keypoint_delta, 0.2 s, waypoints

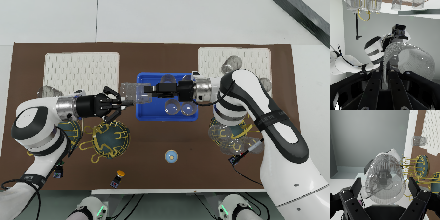R -59 539 125, -100 1 -3, 1 100 5, 87. L -112 535 85, 100 1 9, -9 9 99, 8. Camera 856, 2 99 12, 100 -2 0

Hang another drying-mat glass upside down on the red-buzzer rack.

R497503503501491501497500501 L500501502501498492499500507
